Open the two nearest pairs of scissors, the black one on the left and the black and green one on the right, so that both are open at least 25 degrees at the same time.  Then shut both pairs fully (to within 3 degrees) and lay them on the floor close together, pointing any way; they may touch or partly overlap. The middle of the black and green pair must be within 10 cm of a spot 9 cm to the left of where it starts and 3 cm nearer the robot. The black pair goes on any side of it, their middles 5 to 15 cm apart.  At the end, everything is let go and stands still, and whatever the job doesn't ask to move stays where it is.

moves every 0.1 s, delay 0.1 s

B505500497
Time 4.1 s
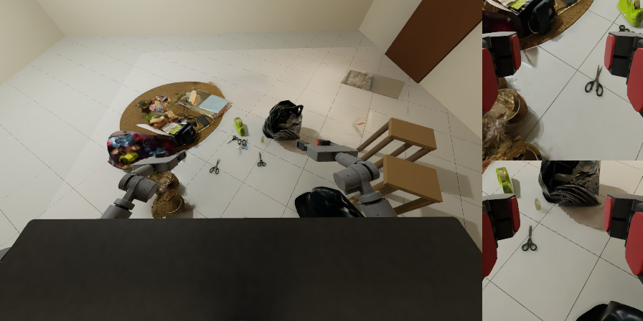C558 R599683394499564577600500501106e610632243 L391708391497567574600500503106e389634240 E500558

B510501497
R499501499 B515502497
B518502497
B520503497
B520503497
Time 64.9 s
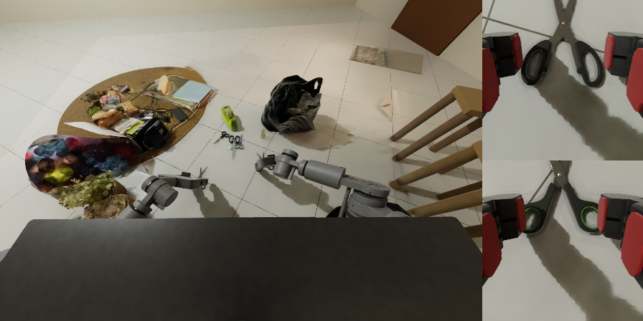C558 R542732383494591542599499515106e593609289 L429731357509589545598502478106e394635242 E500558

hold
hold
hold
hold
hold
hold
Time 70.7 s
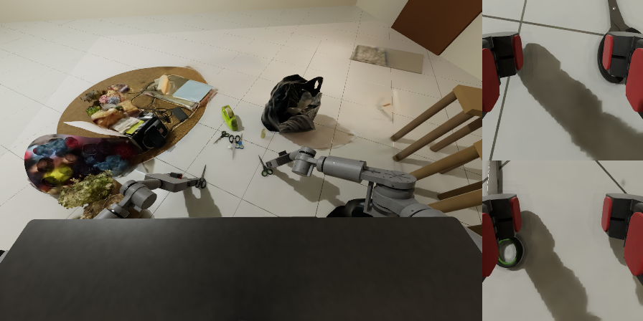C558 R560732391494589546593489534106e608604293 L415734360516586549594502466106e377632240 E500558

R479501492500492501500 L532500503500505500500
R478500492500493501500 L533500503499505500500
R480500493500494500500 L533500504499505500500
R483500494501494500500 L533499505500505500500
R488500496501495500500e499505496 L532499505500505501500
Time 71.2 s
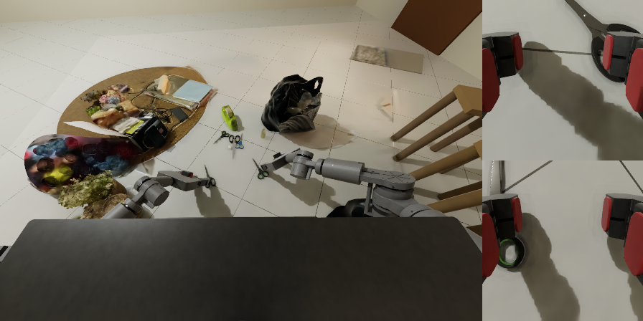C558 R550732388488588545588489545106e608605293 L432734361520586547591501458106e384633246 E500558

R492501496500497500500 L532500505500505501500
R497497498 L533500506500505500500
R501492501 L533500505499505500500
R509477502 L533500505499505500500
R516465503 L533499506500505500500
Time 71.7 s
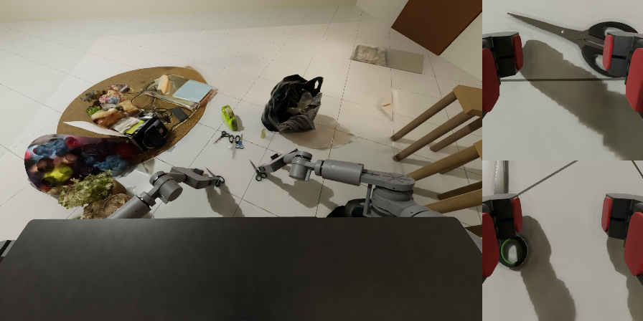C558 R546730386485588544586490550106e610605292 L449734364524587544587502450106e392633253 E500558

R533463507 L533499506500505500500
R543466509 L534500506500505500500
R550470510 L534499506500505500500
R555472511e540488491 L534499506500505501500
R551476509e535489490 L533499506499505501500
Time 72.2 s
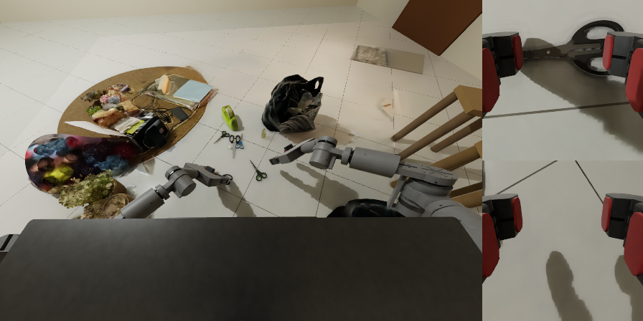C558 R565714392485588545585489551106e629599296 L466736367526587542583502444106e402633261 E500558

R547479508 L533499506499506500500e513490523
R534485506 L533499507500506500500e511489524
R524489504 L533500506500505500500
R512494502 L534499506500505500500
R502498500 L535499506500505500500
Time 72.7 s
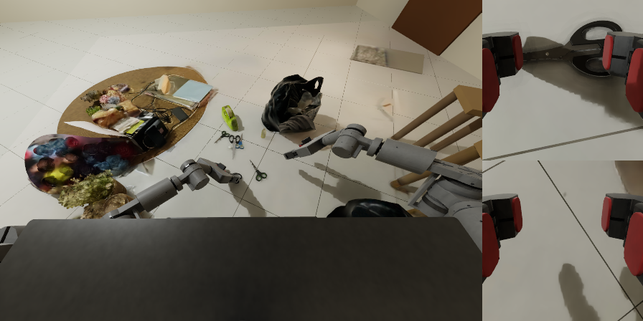C558 R584706395486588544586489550106e642594293 L483736370530588538576502436106e410627273 E500558

L530499505500504500500e516483524
L526499505500504500500e512482523
Re502494503 L518500504
Re502493503 L513500503500502500500
L506495501
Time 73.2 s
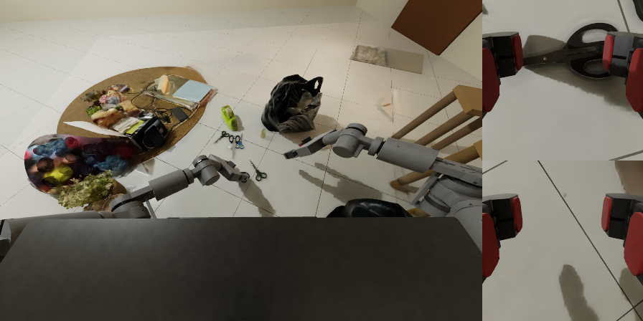C558 R583705395485588544585489551106e642593293 L496735373532588536572502431106e417620281 E500558

L501491500
L500474500e489499505
L501458500e487498508
L504454499
L506457501
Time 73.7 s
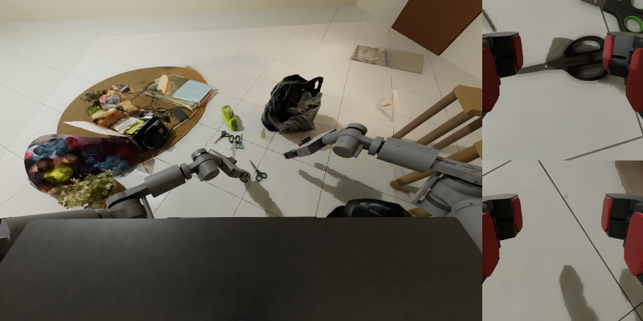C558 R583705395485588544585489551106e642592293 L498722373533588536571502430106e415619283 E500558

L506463500
L507465500
L507469501
L507473501
L505481500
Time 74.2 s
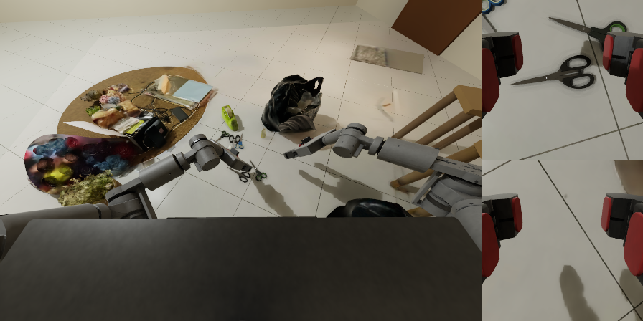C558 R583705395485588544585489551106e642592294 L501704373532588536571502430106e415616287 E500558

L504486500
L502493500
L501498500
hold
hold
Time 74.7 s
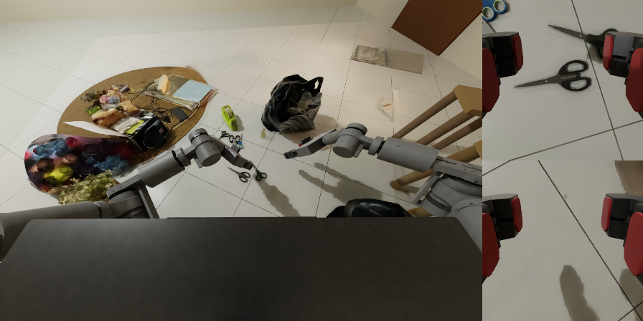C558 R583705395485588544585489551106e642592294 L503699374532588536571502430106e417614288 E500558

hold
hold
hold
hold
hold
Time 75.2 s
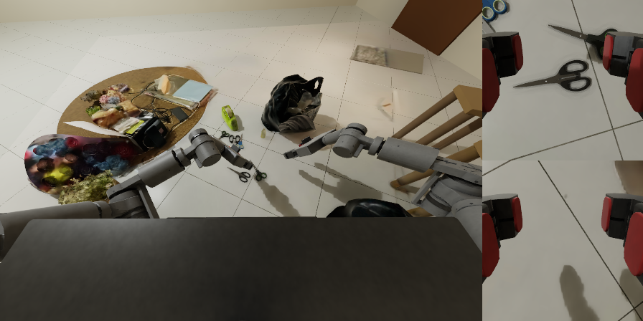C558 R583705395485588544585489551106e642592294 L503699374532588536571502430106e417614288 E500558

hold
hold
hold
hold
hold
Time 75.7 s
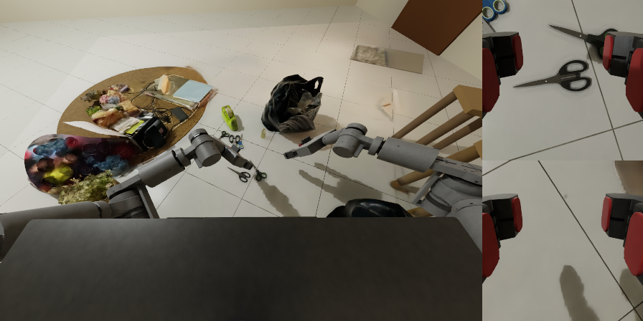C558 R583705395485588544585489551106e642592294 L503699374532588536571502430106e417614288 E500558

done
